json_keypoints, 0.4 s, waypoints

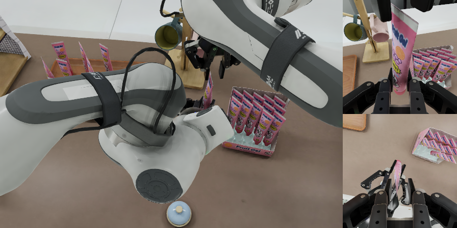R 464 -31 354, 2 1 -100, 22 -98 -1, 30. L 464 -25 244, 85 -21 -49, -25 -97 -3, 24. Camera 2 2 851, 57 7 -82, 12 -99 -1
{"right": {"points": [461.2, -32.1, 474.4, 458.2, -6.6, 354.6, 469.2, -55.2, 354.3]}, "left": {"points": [362.0, -0.6, 303.0, 458.3, -46.8, 243.8, 469.4, -4.0, 245.0]}}

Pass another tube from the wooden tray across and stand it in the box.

{"right": {"points": [456.3, -30.6, 460.9, 453.6, -5.1, 341.2, 463.7, -52.0, 340.6]}, "left": {"points": [362.7, -1.6, 303.5, 461.9, -35.6, 244.4, 466.8, -16.3, 244.8]}}
